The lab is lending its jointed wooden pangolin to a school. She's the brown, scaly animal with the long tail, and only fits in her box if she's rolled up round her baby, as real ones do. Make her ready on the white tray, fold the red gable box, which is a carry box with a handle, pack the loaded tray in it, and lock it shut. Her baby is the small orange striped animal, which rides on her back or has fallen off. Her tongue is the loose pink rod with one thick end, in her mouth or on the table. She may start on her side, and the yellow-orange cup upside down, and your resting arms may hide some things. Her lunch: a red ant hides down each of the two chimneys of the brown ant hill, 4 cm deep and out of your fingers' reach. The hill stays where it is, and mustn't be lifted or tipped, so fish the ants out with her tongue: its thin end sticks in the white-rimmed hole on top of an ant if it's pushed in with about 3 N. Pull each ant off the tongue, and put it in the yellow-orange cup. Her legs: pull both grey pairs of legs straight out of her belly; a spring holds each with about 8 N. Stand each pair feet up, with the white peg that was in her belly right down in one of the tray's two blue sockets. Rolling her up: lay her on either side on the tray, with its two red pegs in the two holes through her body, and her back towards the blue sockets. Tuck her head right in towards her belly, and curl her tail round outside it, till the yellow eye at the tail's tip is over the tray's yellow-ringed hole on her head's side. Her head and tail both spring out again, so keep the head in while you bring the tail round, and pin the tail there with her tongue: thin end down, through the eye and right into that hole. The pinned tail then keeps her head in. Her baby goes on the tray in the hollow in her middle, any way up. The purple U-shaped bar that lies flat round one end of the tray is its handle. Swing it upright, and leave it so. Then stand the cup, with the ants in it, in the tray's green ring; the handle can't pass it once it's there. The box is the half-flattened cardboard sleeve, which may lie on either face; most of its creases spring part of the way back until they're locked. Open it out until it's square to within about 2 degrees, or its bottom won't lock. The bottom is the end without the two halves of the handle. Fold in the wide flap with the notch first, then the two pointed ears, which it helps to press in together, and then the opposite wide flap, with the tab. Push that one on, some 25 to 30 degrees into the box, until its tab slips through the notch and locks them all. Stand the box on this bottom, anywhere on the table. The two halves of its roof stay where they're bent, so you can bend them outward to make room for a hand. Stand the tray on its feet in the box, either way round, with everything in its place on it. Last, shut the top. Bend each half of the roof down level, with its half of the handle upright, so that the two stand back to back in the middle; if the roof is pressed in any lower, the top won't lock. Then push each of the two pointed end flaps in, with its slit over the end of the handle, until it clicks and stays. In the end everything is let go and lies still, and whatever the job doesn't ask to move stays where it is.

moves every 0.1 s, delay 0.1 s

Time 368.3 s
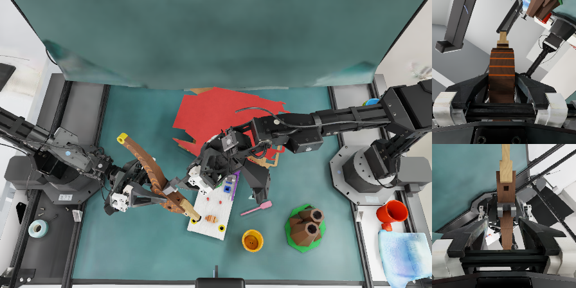C565 R483655303431570483472452417047 L473670297593504465530546583036

R499496497
R499497497
R499497497
R499497497
R499497497
R500496497
R500496498
R500497499
R500498500
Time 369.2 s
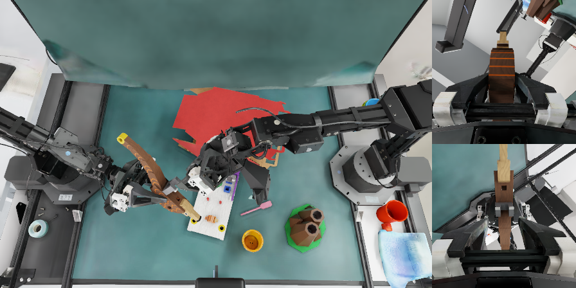C565 R483654302430570483473452417047 L473670297593504465530546583036

hold
R500498499
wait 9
R495505498
R490510498
R490511497
R491511497
R491510497
R493507498
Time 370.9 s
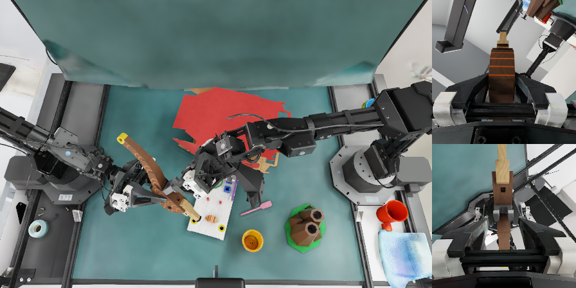C565 R480657301430569482473452416047 L473670297593504465530546583036

R494506498
R494507499
R494507499
R493507498
R493506498
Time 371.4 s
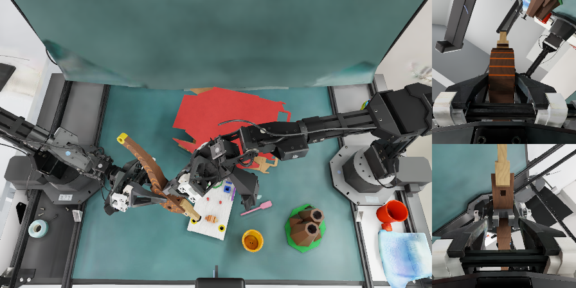C565 R477660300430569482473452416047 L473670297593504465530546583036

R494506498
R496504500
R498503500
hold
hold
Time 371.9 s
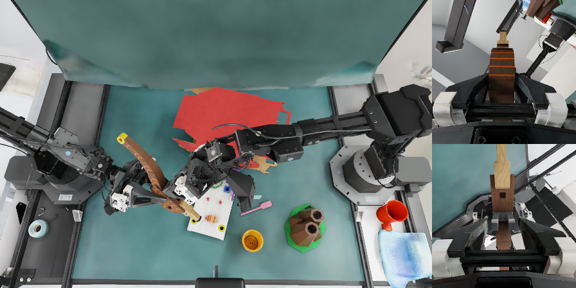C565 R475662300430569482473452416047 L473670297593504465530546583036

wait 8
R500500500500500500460
R500500500500500500460
R500500500500500500466
R500500500500500500468
R500500500500500500468
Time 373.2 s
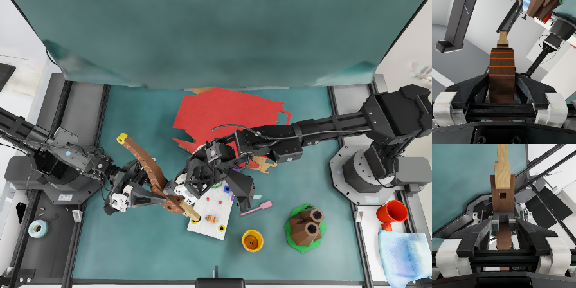C565 R475662300430569482473452416033 L473670297593504465530546583036

R500500500500500500468
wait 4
R504496501
R508492502
R511489503
R515485504
R518483505
R520479504
R519480503
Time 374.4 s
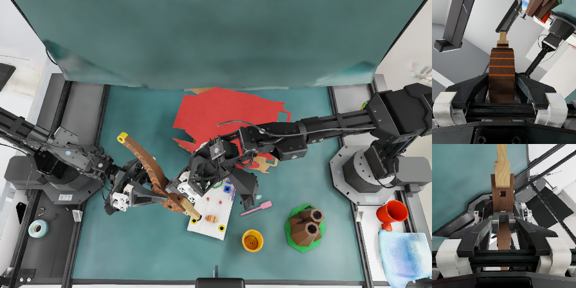C565 R478659301430570483473452416033 L474669298594504465529547584036

R518483503
R517486503
R517486504
R513489503
R509494502
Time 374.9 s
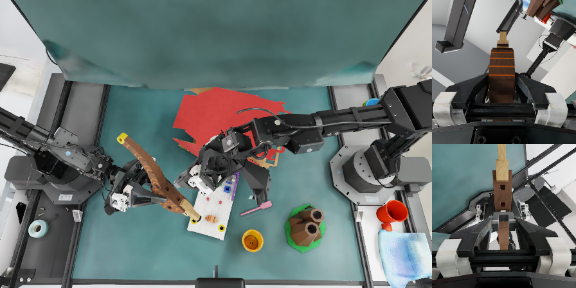C565 R483653302430569483473452416033 L474669297593504465530546583036

R506497502
R505498502
R505498502
R505498502
R505498502
R504498502
R503498502
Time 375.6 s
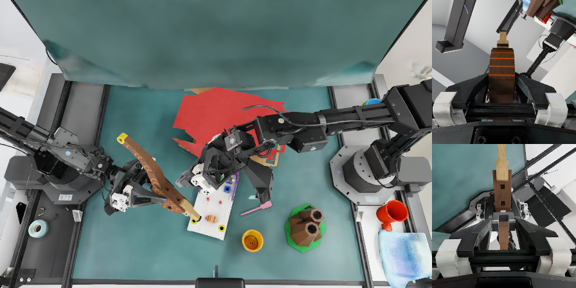C565 R484653302430570482473452416033 L473669297593504465530546583036

R503498502
R503498502
R503498502
R503498502
R503498502
R502497502
R503497502
R502497502
R511504504496505496490
R520511507493510491490
R526516509490514487490
R527516511490515487490
R527517511491515487490
R527519512492516487490
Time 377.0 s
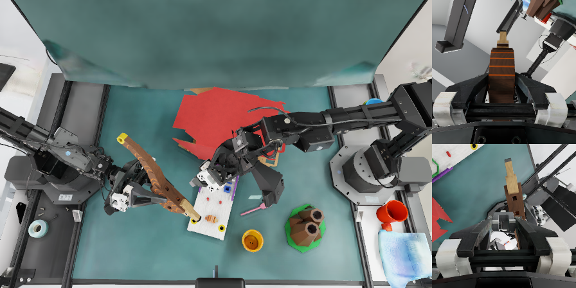C565 R492659304439577484453448429033 L473670297593504465530546584036

R527519512492517486490
R526520513493517486490
R524521513493517486490
R521522513494518486490
R518523513494518486490
